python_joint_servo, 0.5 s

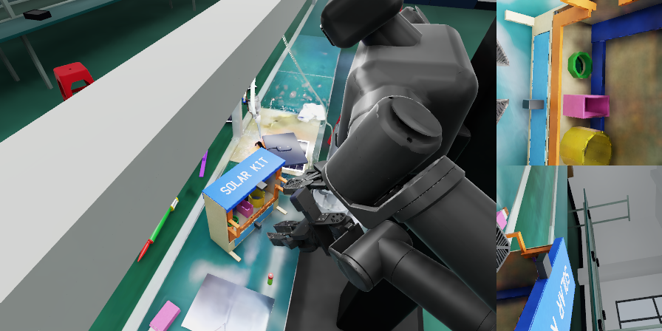R joints 47 -35 35 -117 -2 -32 1, 159 19 200, 66 75 -2, 74 -66 -17, 0. L joints 66 27 -23 -144 -1 23 21, 157 104 97, 72 -20 -67, -28 -96 -1, 30. Camera 47 545 788, 29 -67 -69, -92 -40 0
right.servo_j([0.826, -0.618, 0.606, -2.049, -0.027, -0.555, 0.015])
right.gripper.move(0.000)
left.servo_j([1.154, 0.475, -0.402, -2.521, -0.009, 0.398, 0.368])
left.gripper.move(0.030)

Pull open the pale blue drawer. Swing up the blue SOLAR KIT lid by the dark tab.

right.servo_j([0.801, -0.604, 0.611, -2.049, -0.034, -0.527, 0.027])
left.servo_j([1.033, 0.440, -0.483, -2.365, -0.042, 0.308, 0.352])
